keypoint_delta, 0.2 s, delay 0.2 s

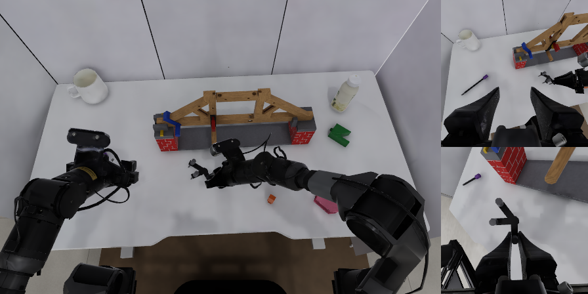R -34 753 276, -61 77 18, 73 46 51, 11. L -241 585 249, 11 79 60, 99 -1 -17, 59. Camera 834, -2 90 44, 100 2 0

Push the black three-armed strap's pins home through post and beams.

R498485490522504550505483546 L500500500504500499496500501
